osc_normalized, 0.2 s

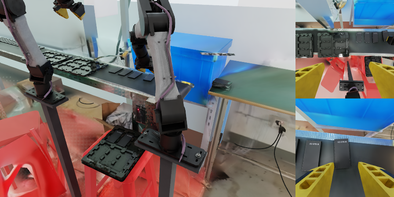R 404 6 56, 55 2 -84, 11 -99 5, 51. L 271 359 310, 46 2 -89, 3 -100 0, 94. Camera -407 -476 439, 74 45 -50, 52 -86 0

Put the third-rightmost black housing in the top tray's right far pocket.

[0.034, -0.005, -0.002, 0.006, -0.004, -0.007, -0.08, 0.000, 0.000, 0.000, 0.000, 0.000, 0.000, -1.00]
